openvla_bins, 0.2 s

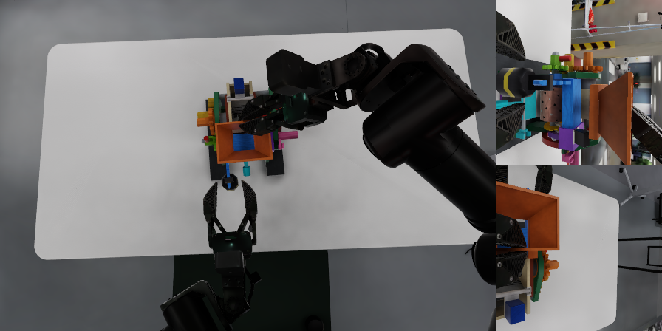R -7 -82 636, -70 17 69, -8 -98 16, 4. L -42 40 742, -7 -91 42, 100 -8 0, 55. Camera 867, -1 -17 -99

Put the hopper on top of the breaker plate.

128 128 128 128 128 128 0 128 134 125 128 128 128 148
